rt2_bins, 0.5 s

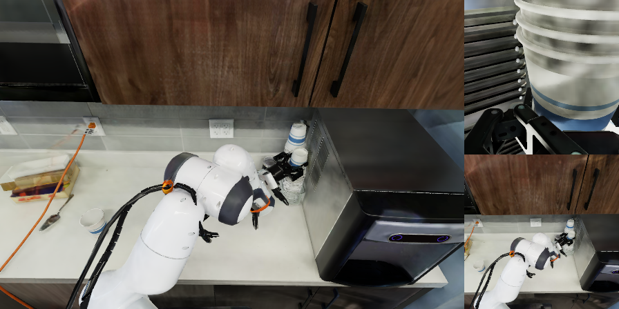R 630 -527 261, 44 -86 26, 89 46 0, 73. Camera -150 -208 1004, 73 -2 -68, -1 -100 2

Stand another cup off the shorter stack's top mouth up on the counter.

0 128 128 126 128 128 128 45
